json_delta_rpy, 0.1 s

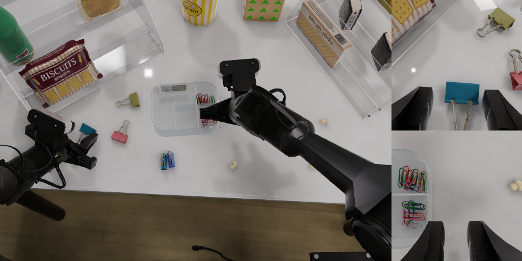R 352 -67 82, 42 5 -91, 12 -99 0, 18. L 312 265 23, 70 -35 -62, -44 -90 2, 42. Camera 7 6 850, 36 1 -93, 4 -100 0

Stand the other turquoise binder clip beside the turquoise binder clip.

{"left": {"position": {"x": 0.2, "y": 0.1, "z": -2.4}, "rotation": {"roll": -0.1, "pitch": -0.1, "yaw": 0.0}, "grip": 0.46}}
